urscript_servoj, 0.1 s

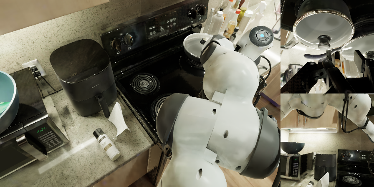R joints -40 31 -14 -91 23 158 -18, 512 -660 277, 40 -46 -79, 76 65 0, 44. Camera 86 18 883, 55 -23 -80, -39 -92 0
servoj([-0.6936, 0.5466, -0.2528, -1.5816, 0.4059, 2.7586, -0.3129])
rq_move(126)

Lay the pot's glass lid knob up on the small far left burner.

servoj([-0.7225, 0.6122, -0.2521, -1.5117, 0.3494, 2.7971, -0.2039])
rq_move(127)
